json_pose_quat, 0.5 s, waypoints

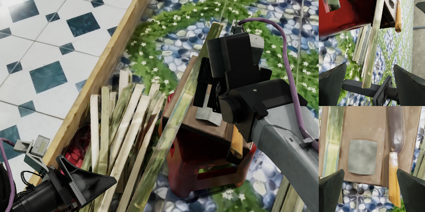R 417 -173 87, 65 -27 -71, -38 -92 0, 83. L 282 111 33, 55 -78 -30, -15 -45 88, 74. Camera 106 16 602, 52 -7 -85, -13 -99 0
{"right": {"position": [0.417, -0.173, 0.087], "rotation": [0.076, 0.906, -0.179, 0.376], "gripper": 0.083}, "left": {"position": [0.282, 0.111, 0.033], "rotation": [0.517, 0.803, 0.087, 0.285], "gripper": 0.074}}

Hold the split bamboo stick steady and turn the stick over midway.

{"right": {"position": [0.430, -0.170, 0.067], "rotation": [0.098, 0.893, -0.206, 0.387], "gripper": 0.082}, "left": {"position": [0.273, 0.088, 0.025], "rotation": [0.600, 0.755, 0.118, 0.237], "gripper": 0.073}}
